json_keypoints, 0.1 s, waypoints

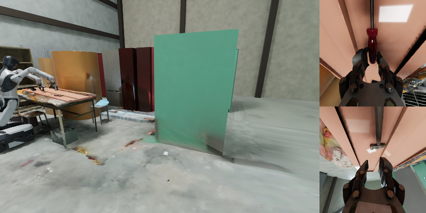R 446 -599 136, 10 -30 -95, 99 3 10, 31. L 534 46 69, 19 0 -98, -98 10 -19, 20. Camera -1482 -3700 657, 88 39 -28, 40 -92 0
{"right": {"points": [433.8, -562.4, 249.8, 420.9, -599.3, 133.6, 471.2, -598.1, 138.6]}, "left": {"points": [511.4, 45.9, 186.8, 514.5, 47.7, 65.2, 554.0, 43.7, 72.9]}}

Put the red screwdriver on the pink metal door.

{"right": {"points": [434.2, -562.2, 249.5, 420.1, -599.6, 133.4, 471.6, -597.9, 138.2]}, "left": {"points": [515.2, 46.3, 175.9, 529.1, 47.4, 56.3, 548.6, 45.6, 60.3]}}
